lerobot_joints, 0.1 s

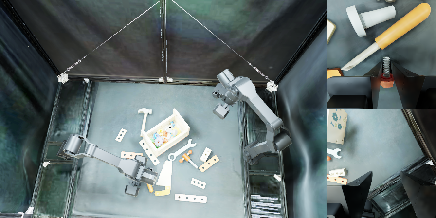R joints -61 82 82 -82 0 -19, 213 -312 192, 12 8 -99, 80 -59 5, 53. L joints -13 117 83 -56 0 -5, -113 102 15, 0 0 -100, -98 22 0, 18. Camera -302 -70 1373, 38 4 -92, 4 -100 -3
{"right_j1.pos": -60.6, "right_j2.pos": 81.6, "right_j3.pos": 81.7, "right_j4.pos": -81.7, "right_j5.pos": 0.2, "right_j6.pos": -18.7, "right_grip.pos": 61, "left_j1.pos": -12.6, "left_j2.pos": 117.4, "left_j3.pos": 83.4, "left_j4.pos": -56.1, "left_j5.pos": 0.0, "left_j6.pos": -4.9, "left_grip.pos": 21}

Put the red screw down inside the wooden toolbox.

{"right_j1.pos": -60.6, "right_j2.pos": 81.6, "right_j3.pos": 81.7, "right_j4.pos": -81.7, "right_j5.pos": 0.2, "right_j6.pos": -18.7, "right_grip.pos": 61, "left_j1.pos": -12.6, "left_j2.pos": 117.4, "left_j3.pos": 83.3, "left_j4.pos": -55.8, "left_j5.pos": 0.0, "left_j6.pos": -4.9, "left_grip.pos": 6}
